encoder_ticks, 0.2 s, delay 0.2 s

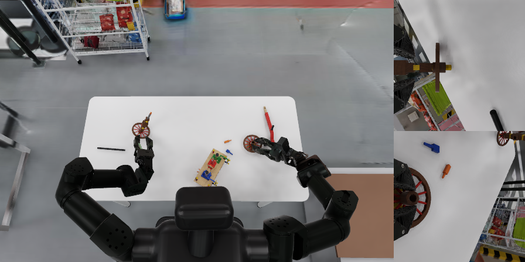R joints -35 -63 70 -73 -54 -17 33, 488 -282 39, 51 70 -50, 80 -59 0, 23. L joints -81 54 -136 -108 -107 14 -71, 505 301 78, 89 21 -41, 0 89 46, 31. Camera 29 1 1346, 37 1 -93, 1 -100 -1
1653,1326,2845,1214,1439,1856,2420,23,1127,2666,501,815,833,2209,1245,31

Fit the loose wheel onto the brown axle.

1653,1326,2845,1214,1439,1856,2420,0,1137,2649,514,856,848,2216,1269,31
